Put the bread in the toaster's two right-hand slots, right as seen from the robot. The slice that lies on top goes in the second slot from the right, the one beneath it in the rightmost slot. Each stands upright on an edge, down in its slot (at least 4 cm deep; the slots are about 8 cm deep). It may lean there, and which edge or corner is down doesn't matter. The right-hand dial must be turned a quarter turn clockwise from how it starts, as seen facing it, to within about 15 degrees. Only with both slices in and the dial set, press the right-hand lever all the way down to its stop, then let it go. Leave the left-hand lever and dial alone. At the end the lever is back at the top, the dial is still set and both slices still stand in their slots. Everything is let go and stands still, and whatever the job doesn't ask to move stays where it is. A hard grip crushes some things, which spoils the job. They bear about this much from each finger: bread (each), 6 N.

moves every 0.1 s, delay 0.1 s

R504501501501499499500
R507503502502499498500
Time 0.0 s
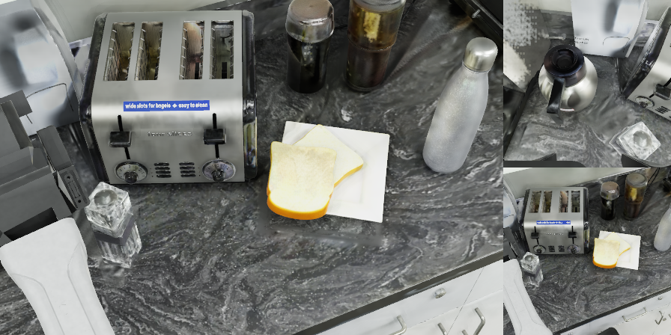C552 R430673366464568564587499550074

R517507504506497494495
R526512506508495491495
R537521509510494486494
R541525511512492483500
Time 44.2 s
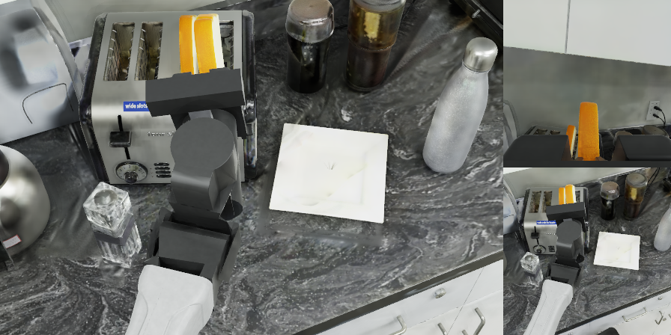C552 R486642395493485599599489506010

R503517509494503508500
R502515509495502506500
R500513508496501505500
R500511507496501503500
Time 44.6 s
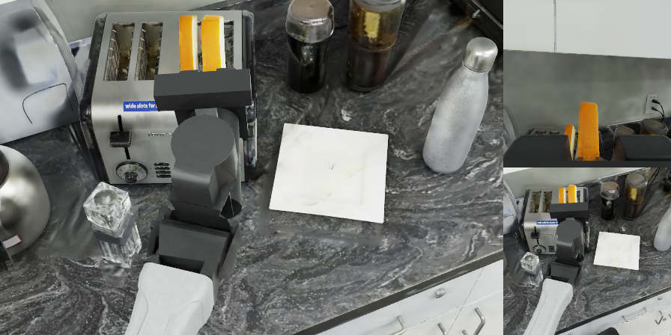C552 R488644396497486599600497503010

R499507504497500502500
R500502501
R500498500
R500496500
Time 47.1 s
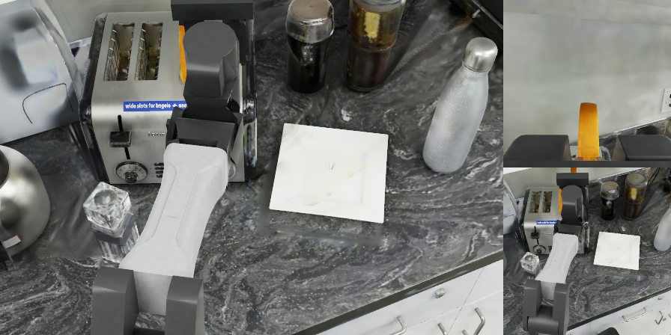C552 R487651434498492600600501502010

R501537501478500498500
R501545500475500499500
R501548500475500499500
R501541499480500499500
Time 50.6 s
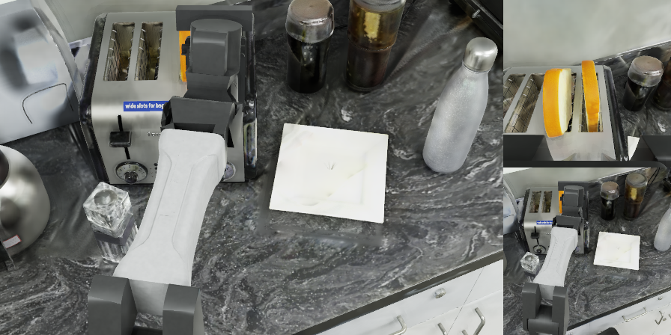C552 R487676419498544590600503501027

R506494471509498496505
R506497474512498493505
R507509470512498490507
R508512472513498488500
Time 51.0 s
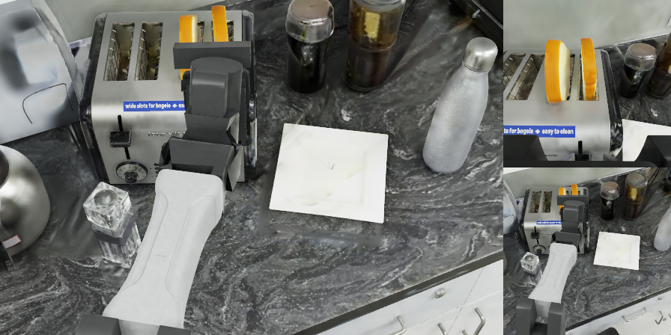C552 R487682408500545590600498501033

R508499485514498491500
R507499490515499490500
R507502492517499488500
R506500492515500489500
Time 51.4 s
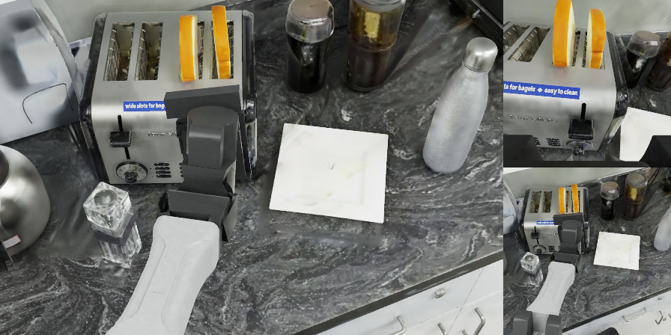C552 R487692402500542591599490504037

R503506493514500489500
R501506498516500488500
R499501499515500490500
R497502501514500490500
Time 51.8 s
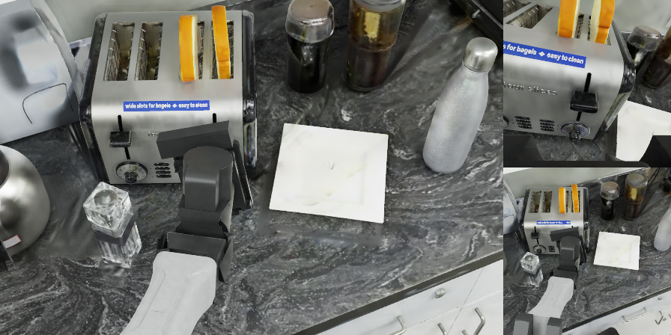C552 R488702398504538592598480505037

R498496505515500491500
R497500506514500491500
R499503504510500494500
R499504504509501495500
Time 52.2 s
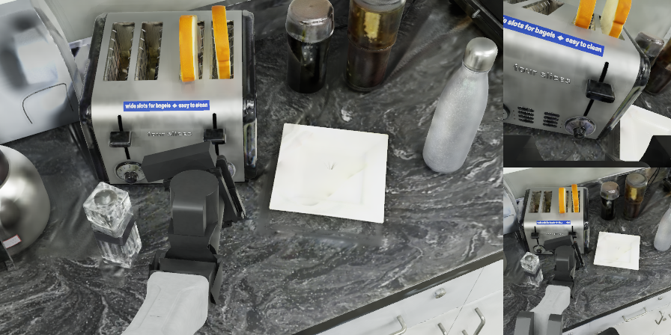C552 R486705398505532595596472504037

R500501503509501495500
R498501503508501496500
R498502502507500496500
R499502501506501497500
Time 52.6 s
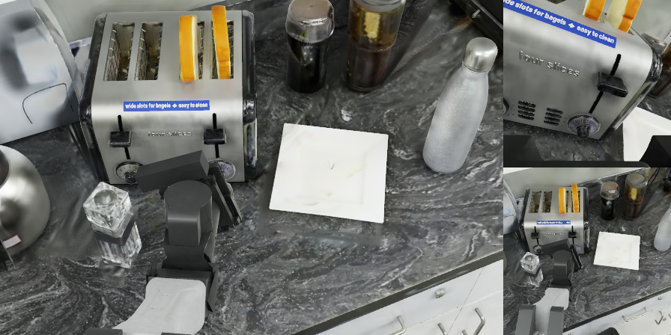C552 R485709399506528596594467504037

R499502500506501497500
R499503500506501498500
R499502500505500498500
R500500499505500498500
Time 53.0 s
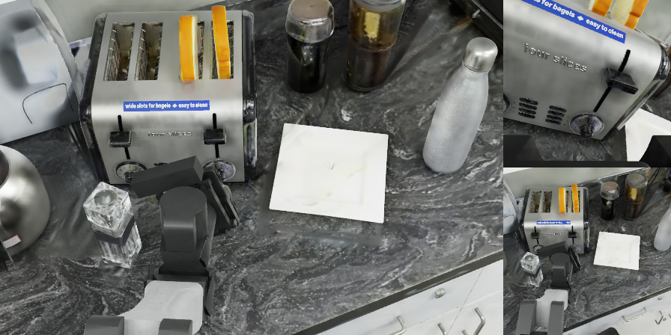C552 R484712400507526596593464503037

R500496499505500499500
R500495498505500499500
R500496498504500500500
R500498497
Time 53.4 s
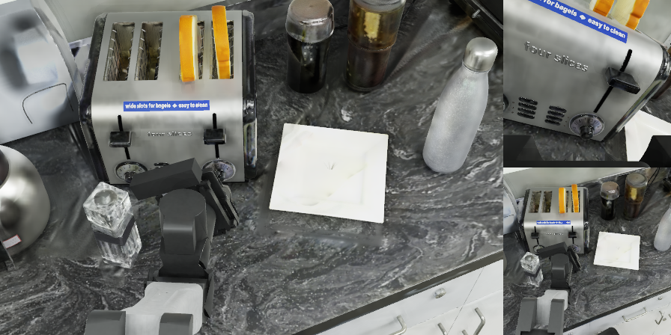C552 R484712401508524597593463502037

R500499497
R500499497
R500497499
R500496500
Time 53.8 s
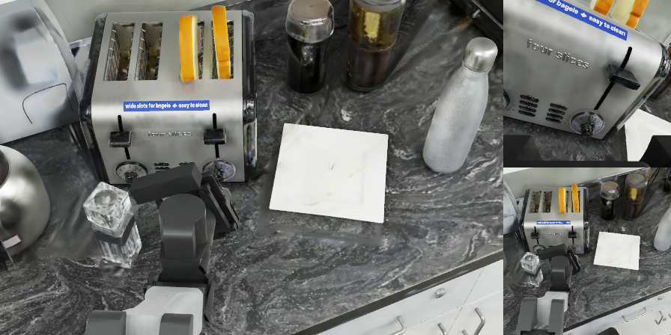C552 R484713400508523597593463502037

R500496500
R500497500
hold
hold
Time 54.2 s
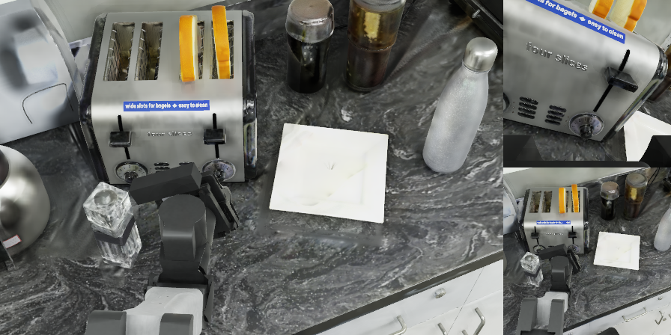C552 R484712400508522597593463501037

R500502504
R501505509
R501508515
R502511520
R502506522
R502496522503500500500
